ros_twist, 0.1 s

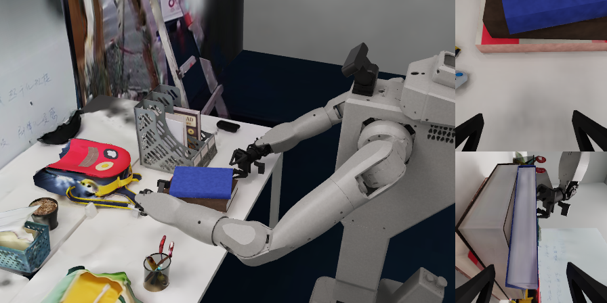R 581 -121 95, 29 96 -2, 2 2 100, 71. L 720 213 95, 6 -64 -77, -100 -10 0, 89. Base. Camera -37 1471 1360, 31 -77 -56, -93 -37 0

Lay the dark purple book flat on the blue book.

right_twist: {linear: {x: -0.028, y: -0.181, z: 0.006}, angular: {x: -0.03, y: -0.02, z: -0.04}}
right_gripper: {position: 0.072}
left_twist: {linear: {x: 0.000, y: 0.000, z: 0.000}, angular: {x: 0.00, y: 0.00, z: 0.00}}
left_gripper: {position: 0.090}
cmd_vel: {linear: {x: 0.000, y: 0.000}, angular: {z: 0.00}}
